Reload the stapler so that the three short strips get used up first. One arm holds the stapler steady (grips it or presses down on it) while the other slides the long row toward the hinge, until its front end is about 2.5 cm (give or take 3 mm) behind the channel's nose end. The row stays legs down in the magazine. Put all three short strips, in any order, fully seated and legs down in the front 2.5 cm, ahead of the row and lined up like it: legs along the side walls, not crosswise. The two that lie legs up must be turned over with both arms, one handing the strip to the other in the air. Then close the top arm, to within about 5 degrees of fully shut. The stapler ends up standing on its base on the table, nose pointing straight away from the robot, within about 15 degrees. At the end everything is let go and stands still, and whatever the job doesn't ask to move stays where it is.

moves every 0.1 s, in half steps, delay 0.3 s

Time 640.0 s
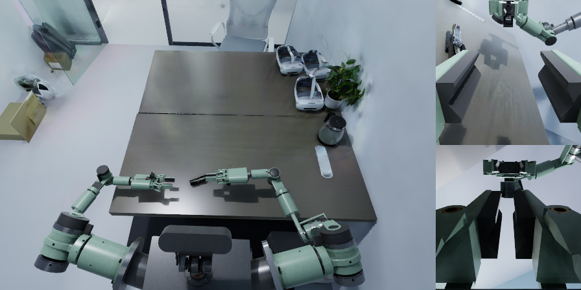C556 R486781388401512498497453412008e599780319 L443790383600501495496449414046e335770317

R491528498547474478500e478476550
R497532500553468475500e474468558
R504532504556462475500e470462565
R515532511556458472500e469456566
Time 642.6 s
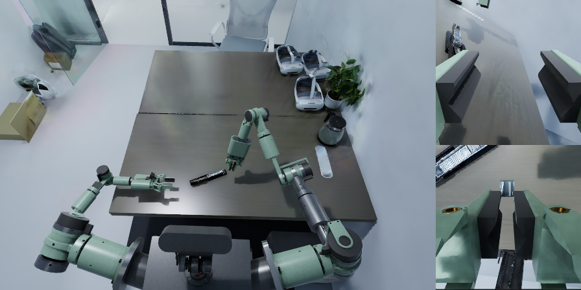C556 R519786402481594474598517488008e572738365 L443790383600501495496449414046e335770317

R463550523546450480500e447552448
R461528518540458483500e456544451
R474512511525474491500e472528469
R489504503508490497500e490510488
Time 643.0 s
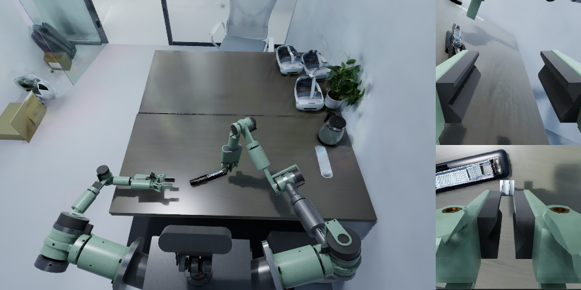C556 R514798407496600498598504522008e565745358 L443790383600501495496449414046e335770317

hold
hold
hold
hold
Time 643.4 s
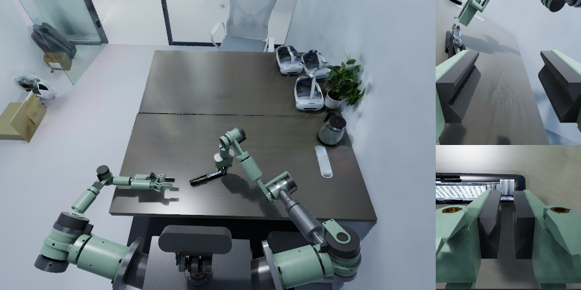C556 R509801408502599513592493538008e559751352 L443790383600501495496449414046e335770317

R500502500
R501504499
R501504499
R501504499
R503504500
R503504500
R501504499
R501504499
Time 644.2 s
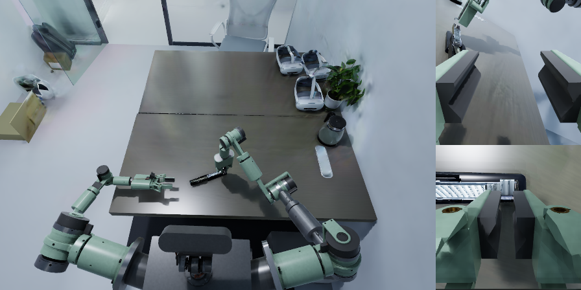C556 R509801408501599513592494538008e559751352 L443790383600501495496449414046e335770317

R501504499
R503504500
R503504500
R501504499
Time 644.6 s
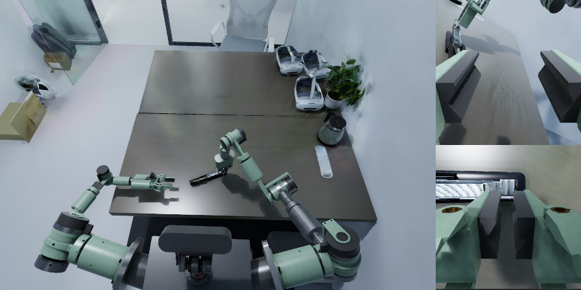C556 R510802408501599513592494538008e560752351 L443790383600501495496449414046e335770317

hold
hold
hold
hold
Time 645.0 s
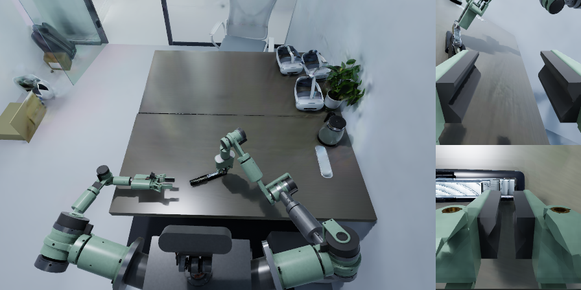C556 R510803408501599513592494538008e560752351 L443790383600501495496449414046e335770317

R500502500
R499504499
R500504497
R500504497
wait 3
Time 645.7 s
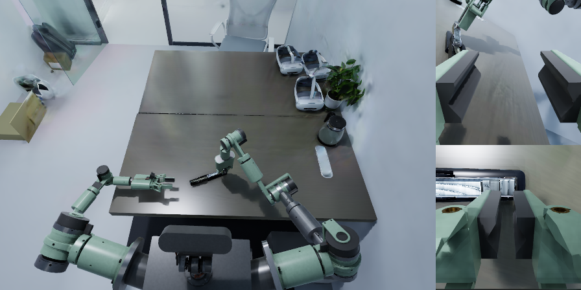C556 R510804407501599513592494538009e560753351 L443790383600501495496449414046e335770317

hold
hold
R500500497
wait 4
R500502500
R500504500
hold
hold
hold
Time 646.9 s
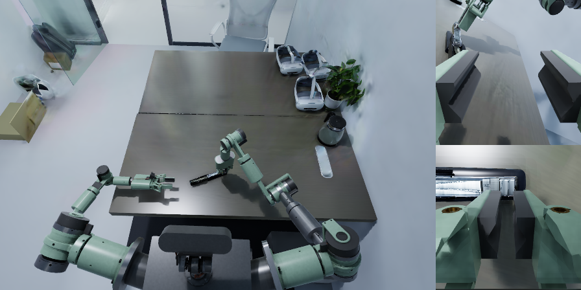C556 R510804407501599514592493538009e560753350 L443790383600501495496449414046e335770317

hold
R499496501
R499492501
R499494501
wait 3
R500498500
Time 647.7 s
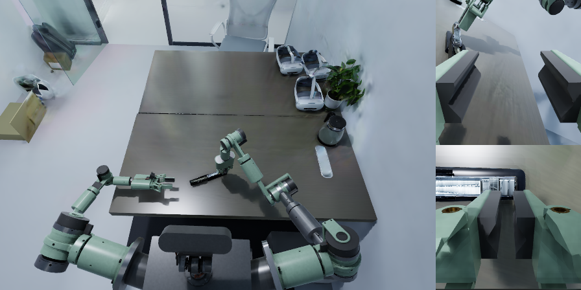C556 R510804407502599513592493538009e560753351 L443790383600501495496449414046e335770317

R497498500
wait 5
R497502500
R496502502
hold
hold
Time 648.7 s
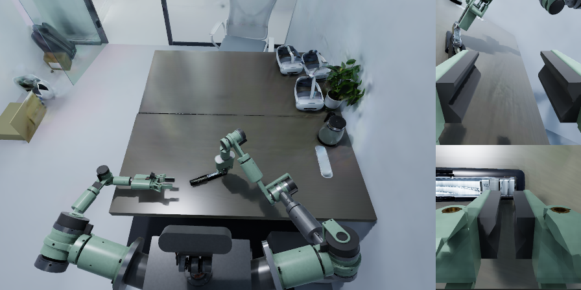C556 R510804407502599513592493538009e560753351 L443790383600501495496449414046e335770317

hold
hold
R501500501
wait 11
R503500500
hold
hold
hold
hold
hold
R500502500
R500502500
hold
hold
hold
hold
R501502499
R504502498
R504502498
R503502497
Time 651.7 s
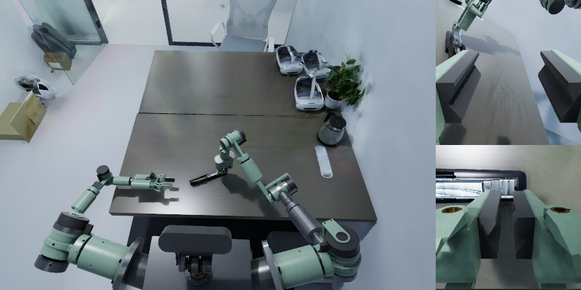C556 R510804408502599513592493538009e560753351 L443790383600501495496449414046e335770317

hold
hold
hold
hold
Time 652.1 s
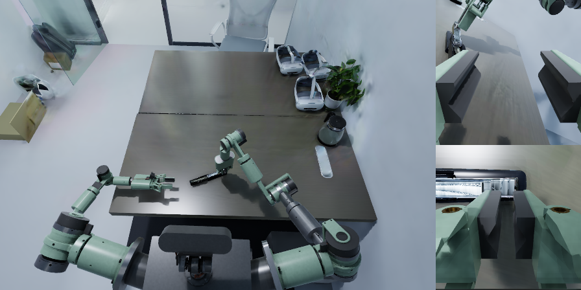C556 R510804407501599514592493538009e560753350 L443790383600501495496449414046e335770317

R501500501
R500502503
hold
hold
hold
hold
R500500497
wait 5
R500500500500500500514
R500500500500500500514
R500500500500500500511
hold
hold
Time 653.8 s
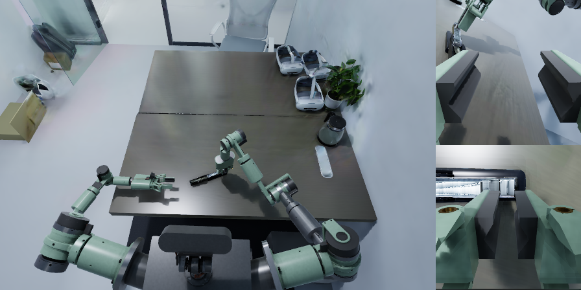C556 R510804407502599514592493538015e560753350 L443790383600501495496449414046e335770317

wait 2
R500488500
R500476500
R500476500
R500488500
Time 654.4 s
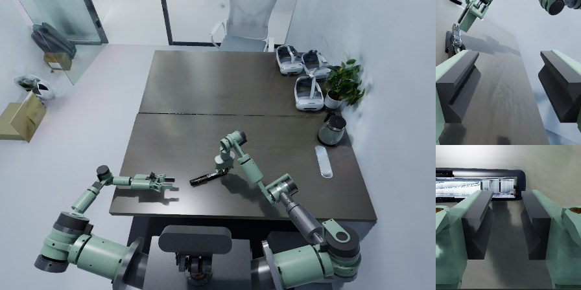C556 R510804407502599513592493538021e560753351 L443790383600501495496449414046e335770317

hold
hold
hold
R504492493e504504498
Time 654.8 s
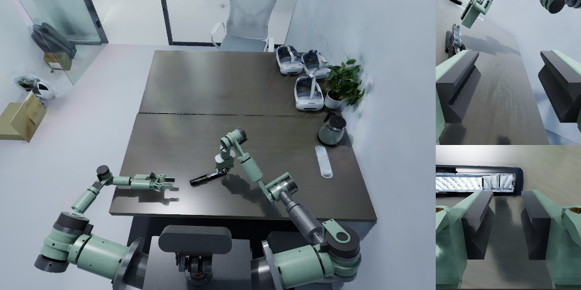C556 R510801407502599513592493538021e560752351 L443790383600501495496449414046e335770317

R517478475e515510498
R534464455e528518496
R549456442499500501500e535522492
R555458434e538524491
R552468441e535520492
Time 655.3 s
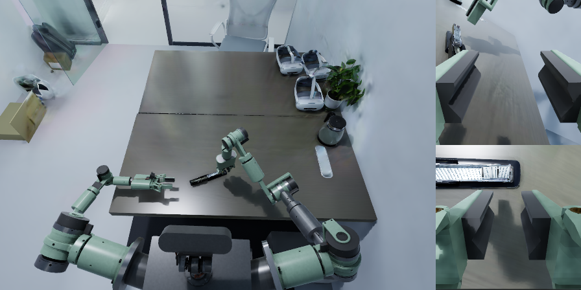C556 R514795402501599514592493538021e563753351 L443790383600501495496449414046e335770317

R535482462501500499500e521512495
R515494484e508506497
R503500497
hold
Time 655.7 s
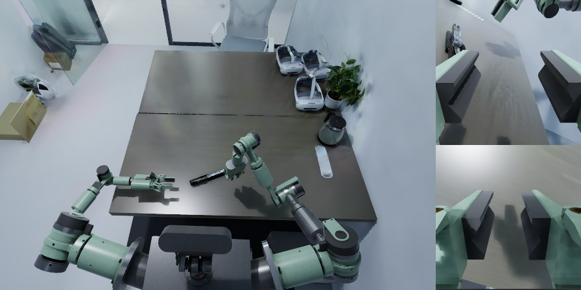C556 R523789391501599513592494538021e569757350 L443790383600501495496449414046e335770317

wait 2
L504504498501500501500e503502500
L512512492503502511500e501502499
L524518489505504521500e498500496
L528520493510500528500e497500494
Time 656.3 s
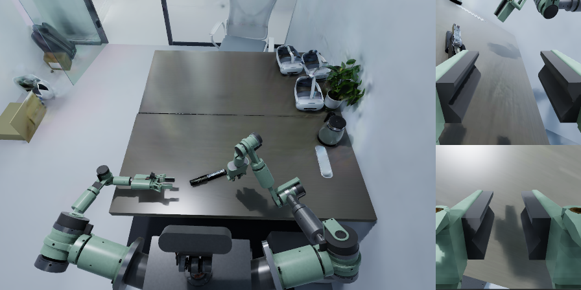C556 R524788390501599514592493538021e569758350 L443790383600501495496450414046e335770317

L528512502513496531500e497500492
L525498512515492528500e497502492
L521480522521488522500e497500492
L517468526520486516500e497500492
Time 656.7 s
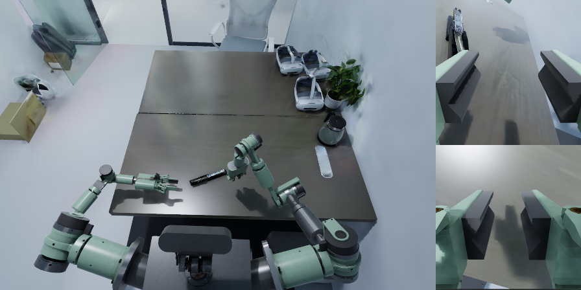C556 R524788390501599514592493538021e569758350 L449793382598518495504454411046e334770316

L512466522517488511500e498500496
L506476514512494505500e500500497
L503490506e500500500
hold
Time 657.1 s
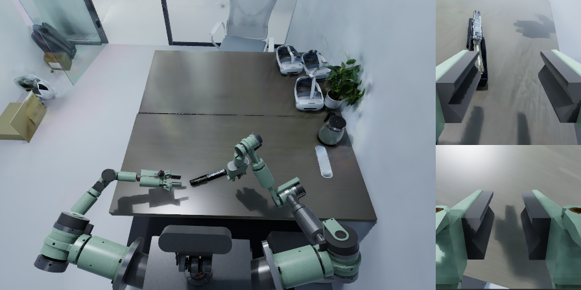C556 R524788390501599514592493538021e569758350 L453788386594532507518468407046e334770315

hold
hold
hold
L501504499e501502499
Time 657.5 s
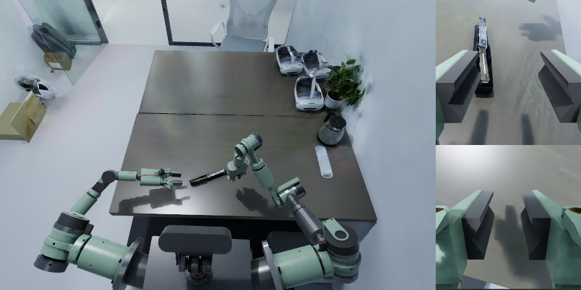C556 R524788390501599514592493538021e569758350 L454787387594533510520471406046e334770315

L504520498502500507500e503502500
L510536498503498514500e507502504
L513546501504496520500e509504505
L514550505507496522500e513504509
L517548505511496524500e515504511
L519540509512494522500e514504508
L519528512515494519500e516504509
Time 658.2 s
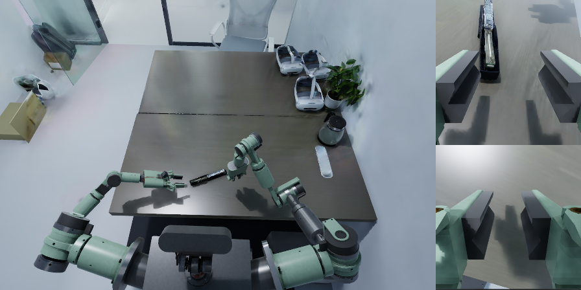C556 R524788390501599514592493538021e569758350 L455795388589544513526476406046e335770315

L520518513516494515500e514504508
L520508513516494512500e513504507
L519500512514496508500e512504508
L514496508512498505500e509502505
